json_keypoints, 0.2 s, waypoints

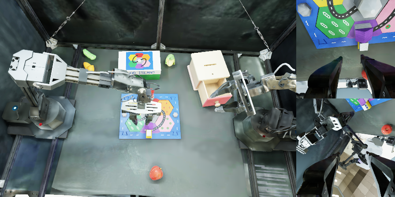R 2 -201 279, -14 84 -52, -63 -48 -61, 45. L -29 52 98, -26 -1 -96, -1 -100 1, 31. Camera -271 19 890, 41 1 -91, 5 -100 1
{"right": {"points": [18.7, -302.4, 341.1, 22.1, -185.7, 298.6, -18.6, -216.7, 259.3]}, "left": {"points": [3.3, 53.0, 213.5, -28.9, 26.3, 98.1, -28.2, 77.7, 97.5]}}

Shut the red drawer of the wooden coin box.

{"right": {"points": [18.6, -302.4, 341.0, 22.3, -185.4, 298.9, -19.1, -216.9, 258.8]}, "left": {"points": [2.8, 99.6, 245.0, -16.3, 73.5, 126.4, -11.0, 125.9, 125.7]}}
